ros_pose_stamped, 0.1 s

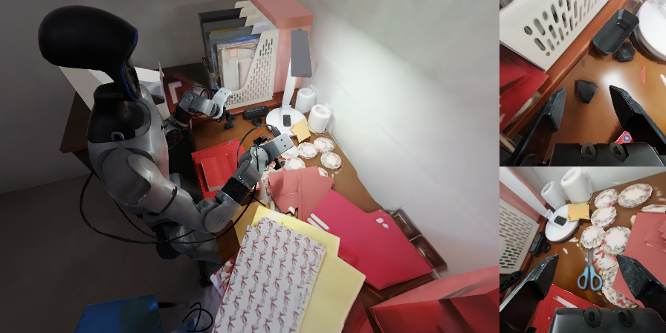R 379 4 98, 66 51 -55, 27 -84 -47, 82. L 270 263 59, 50 42 -75, 64 -77 -1, 60. Camera 150 -427 647, 18 57 -80, 95 -30 0
right_pose: {position: {x: 0.3788, y: 0.0041, z: 0.0980}, orientation: {x: -0.879, y: -0.030, z: -0.384, w: 0.279}}
right_gripper: {position: 0.0822}
left_pose: {position: {x: 0.2700, y: 0.2633, z: 0.0588}, orientation: {x: -0.881, y: -0.317, z: -0.330, w: 0.122}}
left_gripper: {position: 0.0599}

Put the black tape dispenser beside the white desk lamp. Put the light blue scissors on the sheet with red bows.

right_pose: {position: {x: 0.3737, y: 0.0342, z: 0.0866}, orientation: {x: -0.909, y: -0.065, z: -0.357, w: 0.204}}
left_pose: {position: {x: 0.2699, y: 0.2633, z: 0.0587}, orientation: {x: -0.881, y: -0.317, z: -0.330, w: 0.122}}
left_gripper: {position: 0.0602}
